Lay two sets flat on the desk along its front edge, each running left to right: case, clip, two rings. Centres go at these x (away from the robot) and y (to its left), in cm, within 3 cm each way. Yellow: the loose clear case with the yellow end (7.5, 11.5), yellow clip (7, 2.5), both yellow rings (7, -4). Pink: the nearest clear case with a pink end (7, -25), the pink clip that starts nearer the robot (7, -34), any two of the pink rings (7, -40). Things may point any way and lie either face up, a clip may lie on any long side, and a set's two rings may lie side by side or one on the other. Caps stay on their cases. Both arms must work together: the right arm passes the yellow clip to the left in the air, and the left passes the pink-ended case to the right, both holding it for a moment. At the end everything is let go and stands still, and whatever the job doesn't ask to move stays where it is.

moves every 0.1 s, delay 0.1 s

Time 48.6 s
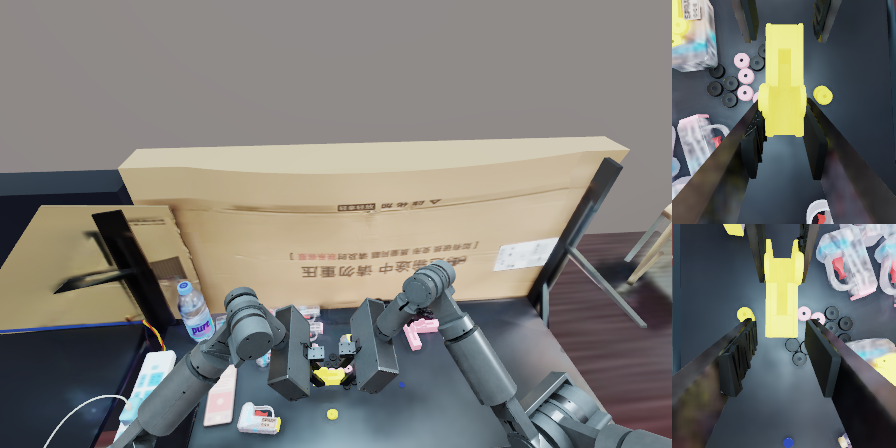C538 R505678345458591498496500600035e586654302 L492682344544590502504500400023e413657294 E500537

R505487500
R506487500
R504491501
R501496501
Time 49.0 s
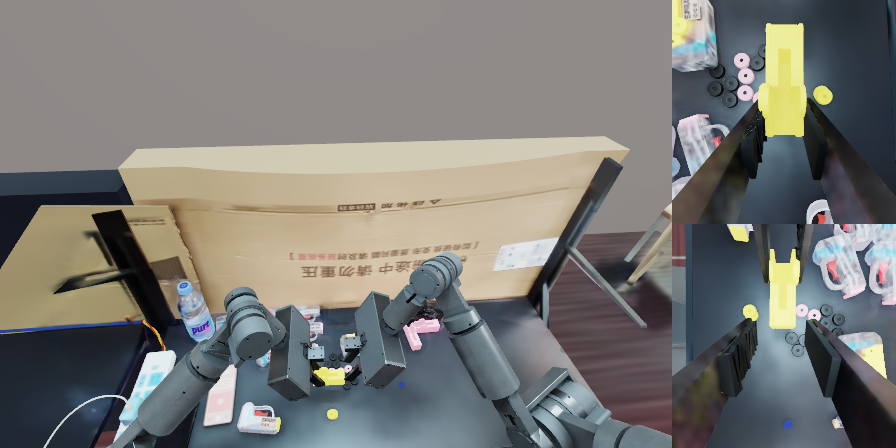C538 R507673345458591498496500600035e586653304 L492682344544590502504500400023e412657294 E500537

hold
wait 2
L485514487500504500500e485510489
L458537462500512500500e457527466
L452540456500513500500e452527461
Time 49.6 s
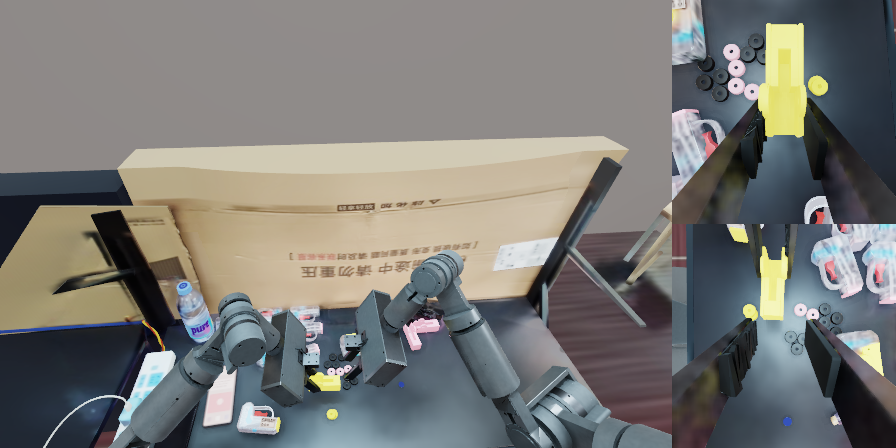C538 R507673345458591498496500600035e586653304 L490684342544590501502500400023e410659292 E500537

L475521477499506500500e475513479
L495505495
hold
hold
